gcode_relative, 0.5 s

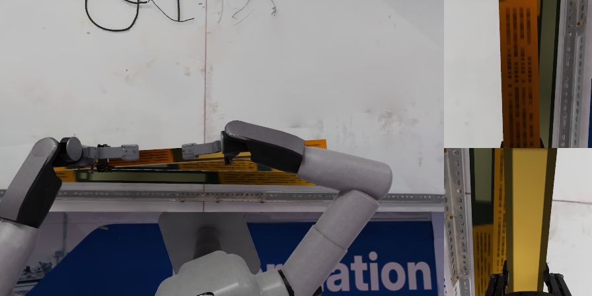R 370 -199 151, -1 0 -100, 96 -29 -1, 44. L 477 176 150, -4 -11 -99, -96 28 0, 43. Camera 305 -100 1085, 9 -10 -99, -34 -94 6

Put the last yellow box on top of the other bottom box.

T1 G91 G1 X-63.2 Y67.9 Z-22.6 A-0.1 B-0.1 C-4.4 S38.1
T2 G91 G1 X-36.7 Y58.5 Z-22.1 A0.0 B-0.1 C-4.0 S36.0
